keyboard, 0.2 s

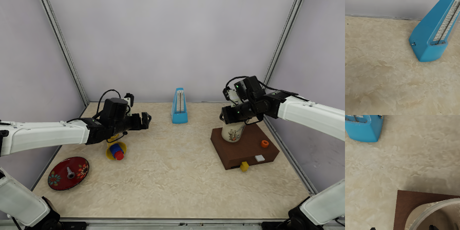R 231 457 540, -21 74 63, 95 1 30, 44. L -147 480 553, 34 47 81, 93 -27 -24, 94. Camera 659, 0 64 77, 100 0 0

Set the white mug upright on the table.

R> x1
